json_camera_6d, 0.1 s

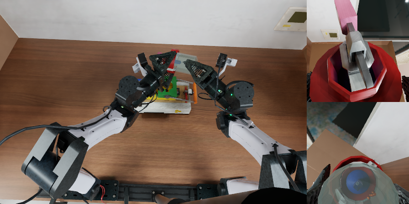R 122 -122 648, -71 -69 13, 24 -6 97, 63. L 62 -130 654, 73 -67 16, -14 -36 -92, 89. Camera 836, 2 -45 -89
{"right": {"position": [0.122, -0.122, 0.648], "rotation": [0.663, -0.718, -0.209, 0.237, -0.063, 0.969], "gripper": 0.063}, "left": {"position": [0.062, -0.130, 0.654], "rotation": [-0.673, -0.648, 0.356, -0.137, -0.363, -0.922], "gripper": 0.089}}

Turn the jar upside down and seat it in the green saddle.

{"right": {"position": [0.122, -0.121, 0.647], "rotation": [0.632, -0.713, -0.302, 0.294, -0.140, 0.945], "gripper": 0.022}, "left": {"position": [0.062, -0.129, 0.658], "rotation": [-0.668, -0.634, 0.389, -0.153, -0.395, -0.906], "gripper": 0.089}}
